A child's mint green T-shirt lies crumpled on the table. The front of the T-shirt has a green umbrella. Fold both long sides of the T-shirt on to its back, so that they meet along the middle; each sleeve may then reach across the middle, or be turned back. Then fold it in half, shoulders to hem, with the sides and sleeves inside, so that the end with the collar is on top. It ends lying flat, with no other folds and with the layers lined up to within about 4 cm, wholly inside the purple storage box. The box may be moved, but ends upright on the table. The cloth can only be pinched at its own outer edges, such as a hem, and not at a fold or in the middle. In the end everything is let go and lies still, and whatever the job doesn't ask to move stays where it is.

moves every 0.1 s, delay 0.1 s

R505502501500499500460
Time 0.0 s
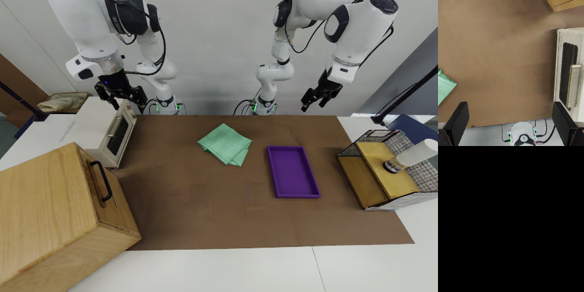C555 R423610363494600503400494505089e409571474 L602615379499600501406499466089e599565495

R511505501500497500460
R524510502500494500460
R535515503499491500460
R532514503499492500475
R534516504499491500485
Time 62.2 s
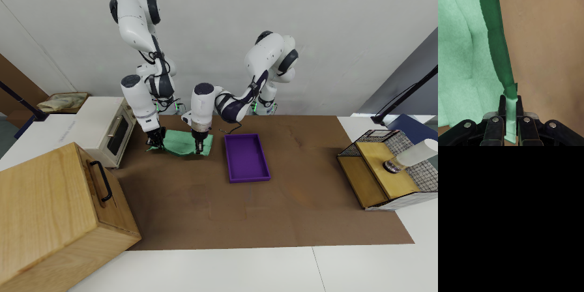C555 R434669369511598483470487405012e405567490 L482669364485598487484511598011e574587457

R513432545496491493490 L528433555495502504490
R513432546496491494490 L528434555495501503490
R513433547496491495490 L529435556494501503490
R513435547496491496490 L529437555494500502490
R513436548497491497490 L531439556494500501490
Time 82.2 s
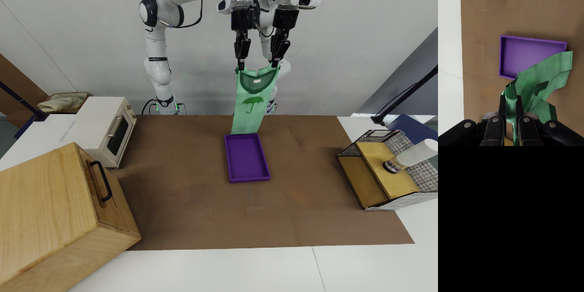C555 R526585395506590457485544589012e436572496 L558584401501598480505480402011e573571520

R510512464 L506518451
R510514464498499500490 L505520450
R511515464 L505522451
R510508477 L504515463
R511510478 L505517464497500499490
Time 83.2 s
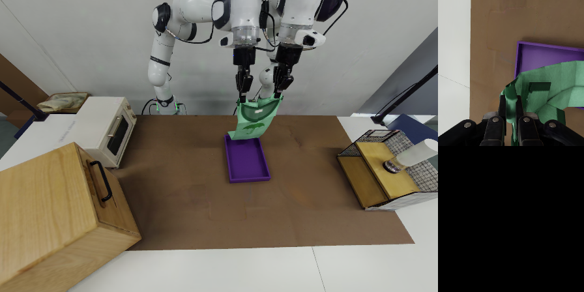C555 R528602370504589454484546587012e450581489 L560599376500598479504479402011e581567503

R513517475 L507526461497499498490
R513516468 L507528457497499499490
R514514465 L507526454
R515506473 L506519461
R516502472498498499490 L504513460497500501490
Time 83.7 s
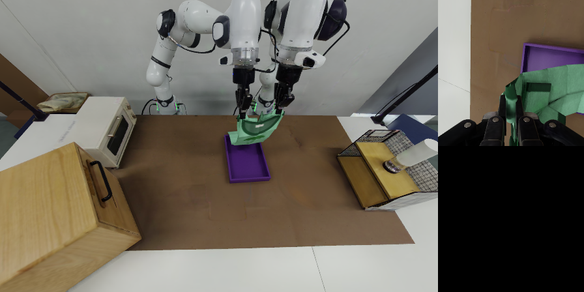C555 R528612357505589455484545588012e455586482 L562609363503597478504478403011e588567492

R518499472497498499490 L504509457497501501490
R519501471497498498490 L503511456497501501490
R519506470498498498490 L500516457497501503490
R518516474 L498527461498501504490
R518523477 L498535465498500503490
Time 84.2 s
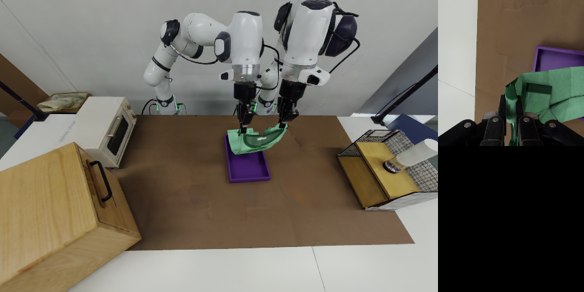C555 R529619344505589454484546587012e459593473 L564615350503597476504476403011e599569480

R517516487 L498528475
R518519491 L498530479
R519521493 L500533480
R518519496500499497490 L502531483
R515523503501499497490 L502534491499499499490
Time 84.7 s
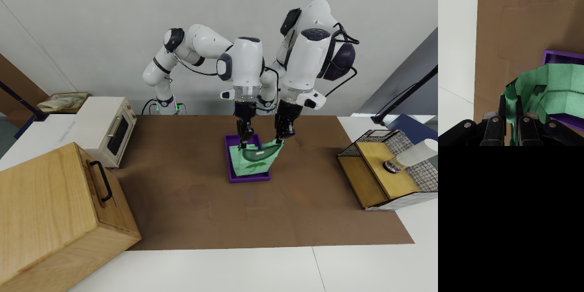C555 R530631337504588453483547587012e462599469 L563628343501597477505477403011e604573471

R513525510502500497490 L502536499
R512518528503501497490 L501528516499497498490
R512510544503501497490 L501521531499496498490
R511501548503502496490 L503511535499496498490
R509497556503502495490 L507506543498495497490
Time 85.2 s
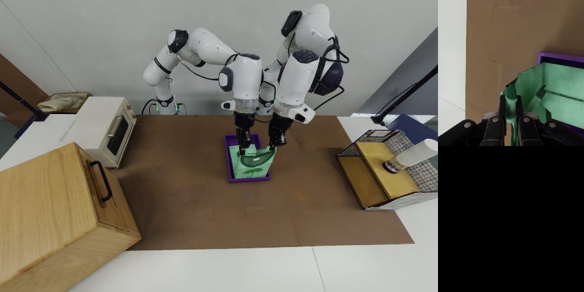C555 R532642343501589453484546587012e465599476 L559639348498598481507481402011e602572474

R504498560504503495490 L509506548498496496490
R501499559504503495490 L510508549497497496490
R500506561504503495490 L512514550497497495490
R500512561504502495490 L515519549497497495490
R500512551504502496490 L518517539496497495490
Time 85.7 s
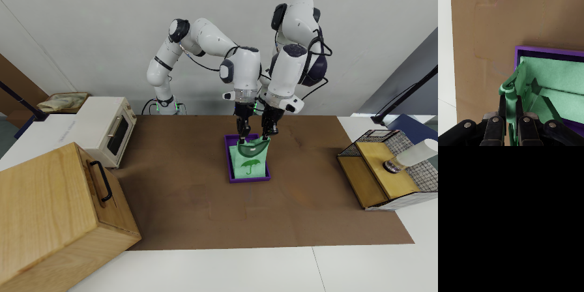C555 R531643357501589454487546588012e465594488 L556642363498599484510484402011e593567487

R502517537506501497490 L520521523498498495490
R503522522508500497490 L519525509500500496490
R504521502509499497490 L516527490502501499490
R508519490510498497490 L515527477504502500490
R512512486509497497490 L512524471504502501490
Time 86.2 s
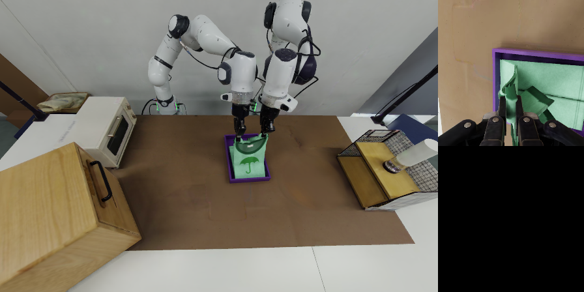C555 R528654361501592461488539591012e464592490 L560650367504599487509487401011e590567490

R515504484508497497490 L507517468504502503490
R518498487507497498490 L504511470503501504490
R520496491505497498490 L503506474503501503490
R521495494504497499490 L501503481503501501490
R521495497504497499490 L501501485
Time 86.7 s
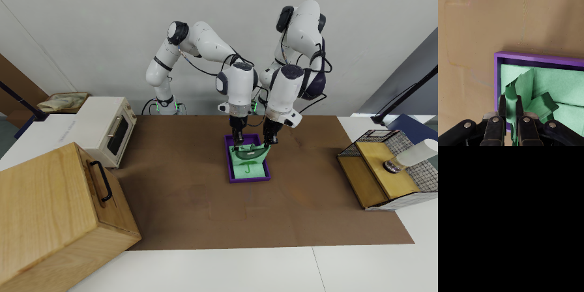C555 R528656353502594466487534593012e465595482 L562655358501600490508490401011e601570477

R520495500504497499490 L502500489
R519494500504497499490 L504500490502500499490
R518493499503498499490 L506500490
R518493499503498498490 L507500489
R518492501503498498490 L506500491
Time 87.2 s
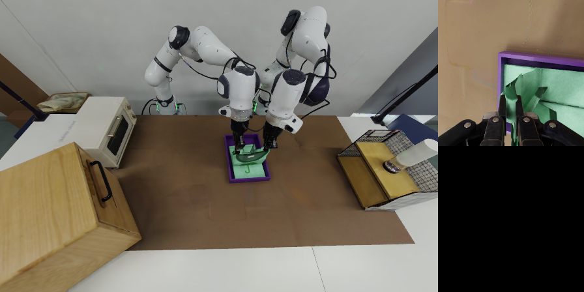C555 R528657350502594467486533593012e466598477 L561655355500600492507492401011e605573471

R518492504503498498490 L506500494
R518492507503498498490 L506499497
R518491509503498498490 L507498499
R517491510502498498490 L507498500
R516491510502498498490 L506498500
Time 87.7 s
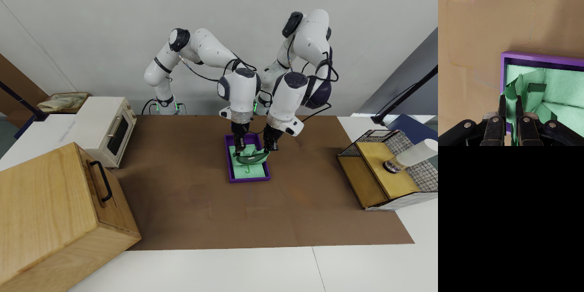C555 R529658349502595468486532594012e466600475 L561656353500600493507493400011e606574468

R514492508 L504499501
R509494505 L503499501
R504497502 L502499501
L502499501
L501498501
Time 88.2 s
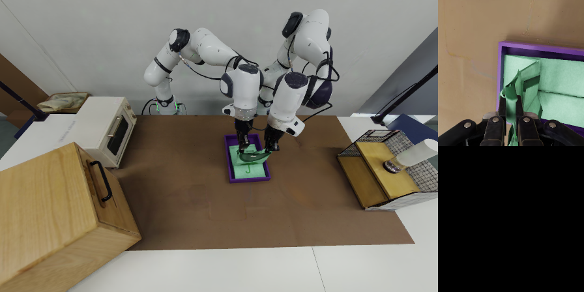C555 R533655351504595470484531594012e466600475 L562655353501600493507493401011e606574469

L501498501
L501499501
hold
hold
hold
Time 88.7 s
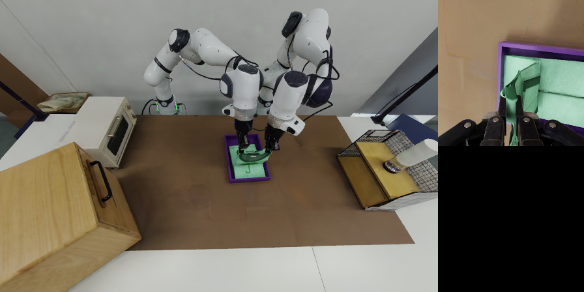C555 R533656351504595470484530594012e466600474 L562655353502600493507492401011e606574469

hold
hold
L500501501
L500501501
L500501501
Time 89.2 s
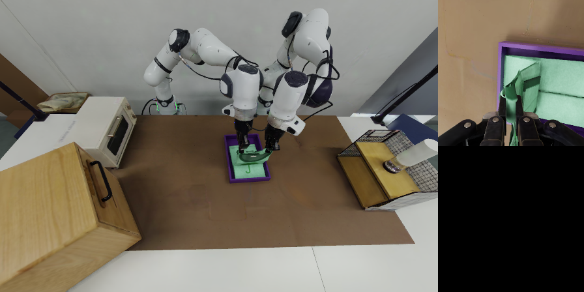C555 R533656351504595470485530594012e466600476 L562655353502600493507493401011e605573470

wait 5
R499501505498500500490 L499501505498500501490
R499502509495501500490 L498501509496499500490
R497505522489502499490 L496504523489498500490
R494507535484503499490 L494506534484497500490
R494507536488502498490 L496506533486498499490
R492511543488501498490 L502510539484498495490
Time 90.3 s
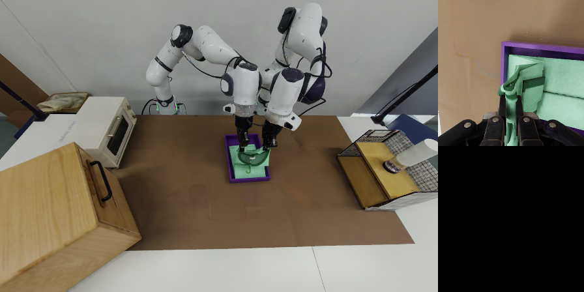C555 R534657356503590457487543590012e468598487 L560656359499599484511484402011e597570481

R489514543487501497490 L501514542482499495490
R487513537487501496490 L500515539483500496490
R489518540486501496490 L502519541482499496490
R489522540485501496490 L501522541481499496490
R488522536485501497490 L500522538482500497490
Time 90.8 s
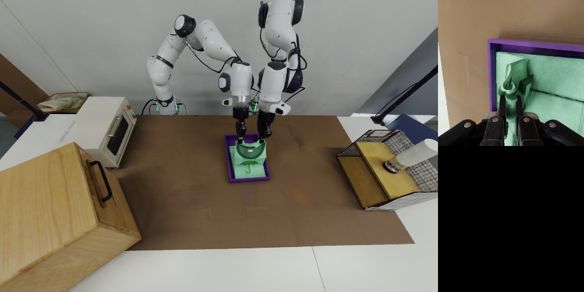C555 R533663371505582443490557581012e467596508 L559662372503594465513465407011e579568505

R487526533485502497490 L500527537483500498490
R486529530484503498490 L500529536484500498490
R485529526485503498490 L500530533485500499490
R485529526485503499490 L498531533487500499490
R487528524487502499490 L496531531489500500490
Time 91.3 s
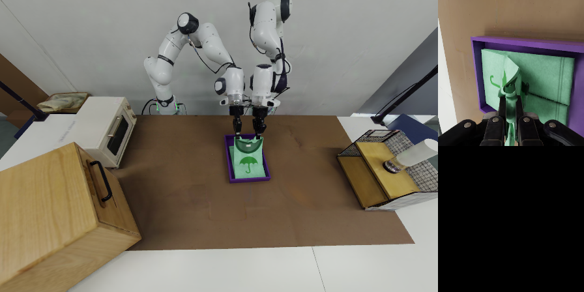C555 R532674384508572431495569572012e467600524 L560672385505585448514448416011e572571521

R488526522488502500490 L494528528491500500490
R490517513491501500490 L493519520494500501490
R491512510493501500490 L492516517495500501490
R492509509494501500490 L490513515496500501490
R492509510495500500490 L489513516497500501490
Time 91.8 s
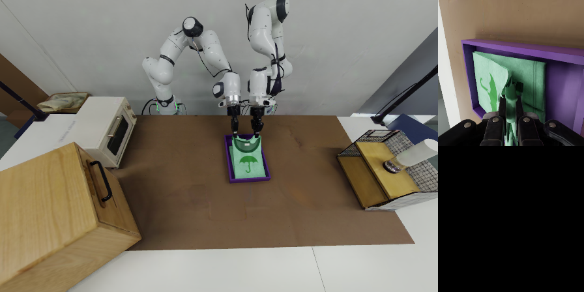C555 R531681391507566425497576565012e468608534 L560680393506581441514441420011e571573526

R493509511496500500490 L488512515497501501490
R493509511496500500490 L489510514497501501490
R494507509496500500490 L489509512
R494507507496500500490 L489509511
R494507507497500500490 L489509511
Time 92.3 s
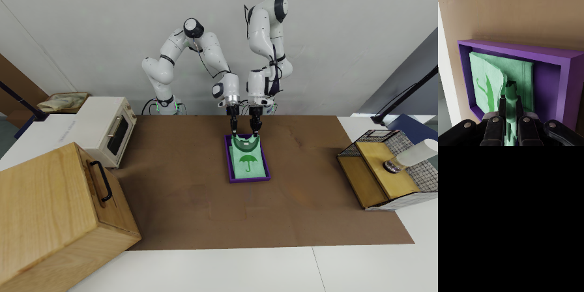C555 R530684395508564423497577564012e468610538 L560683396506579440514439422011e570573527

R494507507497500501490 L488509511498501502490
R494505506497500501490 L488508510
R494504504 L489507508e496502502
R494503502 L489505506e496502501
R494502501 L489504504
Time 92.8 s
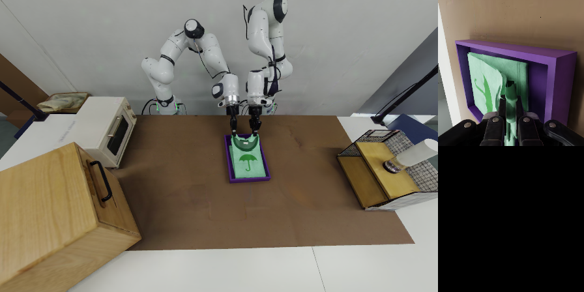C555 R530685397507563422497578563012e467612540 L560684399506579439516439423011e570574528

R494502500 L489503502
R495502500 L490503501
R496501501 L492502500
R497501501 L494502499
L496501499
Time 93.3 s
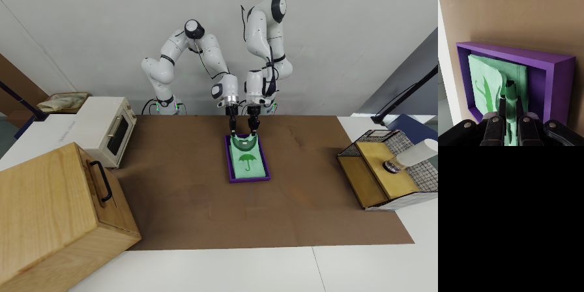C555 R529686397507562422497579562012e467613541 L558685400505578438514438423011e569574529

L497501498
L498501498
L498502498
L499502499
hold
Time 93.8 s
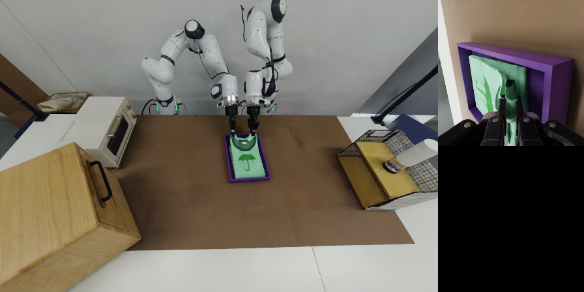C555 R529686397507561421497579561012e467614542 L557685399505578438514438423011e569574528

hold
hold
hold
hold
R501500500500500500524 L500499500500500499525
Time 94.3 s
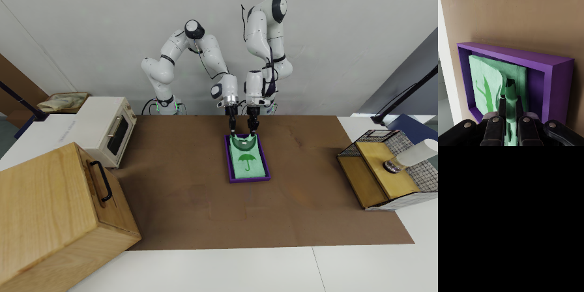C555 R529686397507561421497579561012e467614542 L557685399504579438514438423011e569574528

R501500500500500500524 L500499500500500499525
R501500500500500500524 L500499500500500499525
R501500500500500500514 L501499500500499499514
L502499500
L502499501
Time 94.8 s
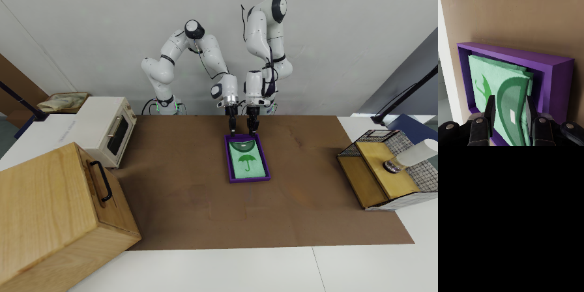C555 R529686397507561421497579561036e467614542 L557685399505578438514438423036e569574528

L502499501
hold
L501501502
L501501502
hold
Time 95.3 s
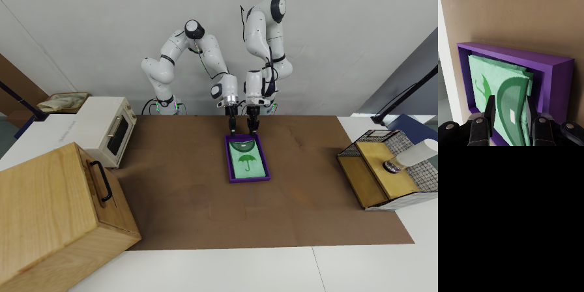C555 R529686397507561421497579561036e467614542 L557685399505578438513438423036e568574529

hold
R500498502 L499498503
R500496504 L499496504
R499491511 L498489509
R497485517 L497482515
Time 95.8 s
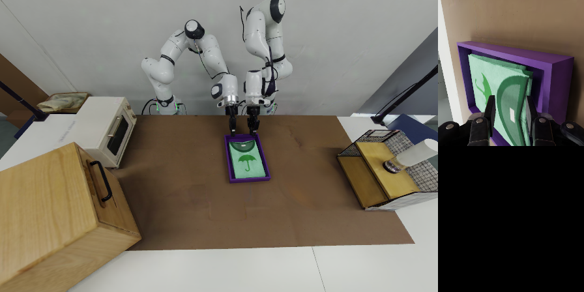C555 R530684398508561421497579561036e465613544 L557684400506579439514439422036e569576534

R492476522503501500500 L499471520501501502500
R486469525506501501500 L503462523503501502500
R479459523511501502500 L510452524508501501500e517534571
R474453520516500503500 L516445524513502501500e511536563
R472453515521500503500 L517442520515502501500
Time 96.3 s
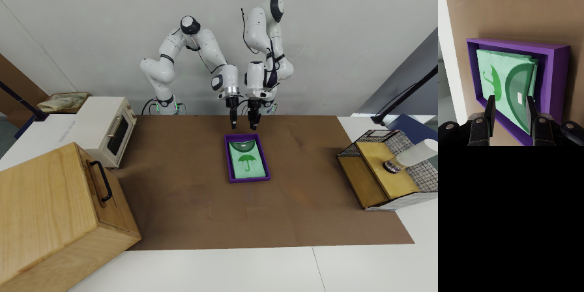C555 R528671405507564424498577564036e459609548 L559673407506585447517447417036e572582547

R472457512524499503500 L516442517515503501500
R477471509522499502500 L514456512513504500500
R484482507518498502500 L513469506510503500500
R490495505513498502500 L510484501507503499500
R494503505508499502500 L508493498505503499500
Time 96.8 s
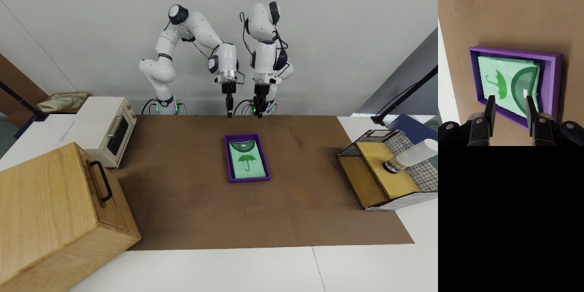C555 R522656407507578437497563578036e450597547 L562657412503591460519460410036e572589557

R495506505506499502500 L506498498503504499500
R495506504504499503500 L505499497502504499500
R495505504504499503500 L505499497502504499500
R495505503503500503500 L505499497502504499500
R496504502503500502500 L504500497502503500500
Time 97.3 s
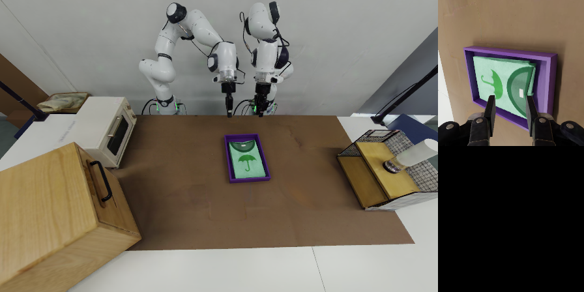C555 R521657408506579440496561579036e449594545 L563656412504592461517461410036e571589557

R497502501 L501501497
L499502498
L498501499
hold
hold
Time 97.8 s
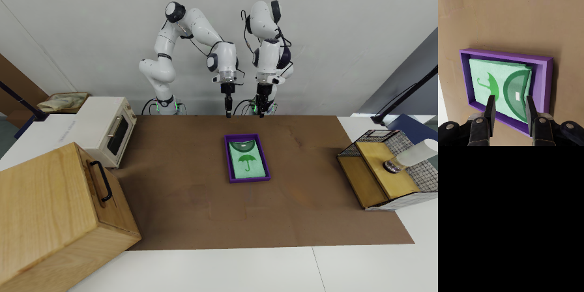C555 R520657408506581442495559581036e448593544 L564657412503593463515463408036e572587555

hold
hold
hold
hold
hold
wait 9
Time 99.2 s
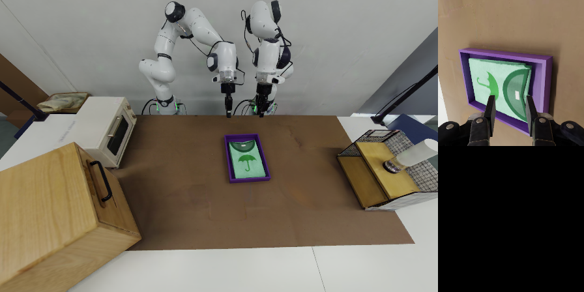C555 R520657408506581441496559581036e448593544 L563656412503593462515462409036e572587555

hold
hold
hold
hold
hold
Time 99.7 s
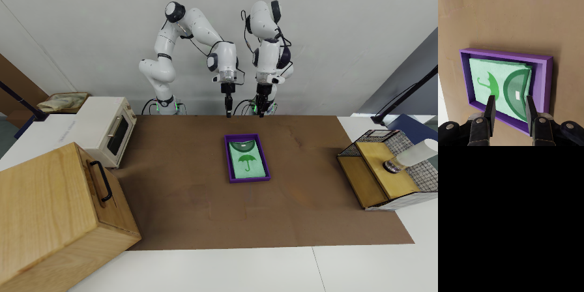C555 R520657408506581441496559581036e448593544 L564656412503593462515462409036e572587555

done
